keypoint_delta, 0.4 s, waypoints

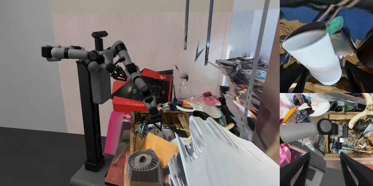R -93 368 1282, 79 61 2, 3 0 -100, 58. L 132 662 1182, 39 89 -23, 9 21 97, 72. Camera 745, 0 34 94, 100 0 0

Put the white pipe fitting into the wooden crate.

R500500500500500505500500496 L495452507501501503499498494
